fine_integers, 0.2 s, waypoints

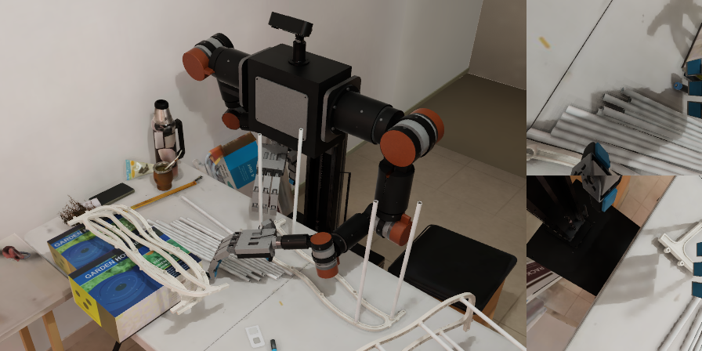R 43 -25 101, -23 -8 -97, -97 8 22, 142, tips -102 -34 149, -166 -203 125, -134 -219 125, -105 -236 124. L 386 141 63, -8 12 -99, 86 -50 -13, 138, tips -104 37 147, -153 198 131, -124 216 129, -92 230 129. Camera 1417 1106 1380, -62 -55 -56, -67 75 0
4269,-2530,10070,19887,-21294,-1434,14189,-10183,-3410,14933,-16614,-20338,12477,-13442,-21851,12515,-10453,-23567,12356,38610,14104,6318,-26072,-14851,123,13810,-10419,3744,14673,-15253,19799,13118,-12367,21642,12923,-9178,22961,12945

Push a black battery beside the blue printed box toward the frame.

4257,-2518,10071,19883,-21297,-1454,14182,-10178,-3448,14925,-16581,-20297,12511,-13484,-21909,12472,-10470,-23593,12339,38909,11896,6126,-26002,-14797,111,14237,-10419,3744,14673,-15253,19799,13118,-12367,21642,12923,-9178,22961,12945
